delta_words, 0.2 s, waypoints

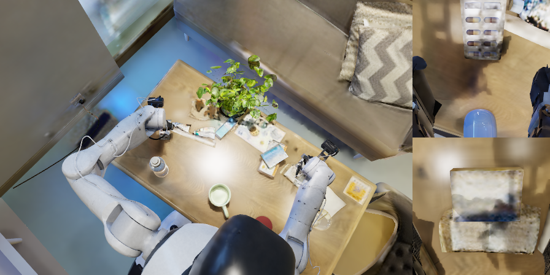R 483 1280 220, 29 91 29, 72 0 -70, 120. L -214 1284 396, 0 99 16, 100 0 0, 93. Camera 1377, 0 97 26, 100 0 0

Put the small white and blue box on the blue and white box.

R right 3 down 8 away 2 tipaway 0 L down 8 away 1 tipaway 0 close 15
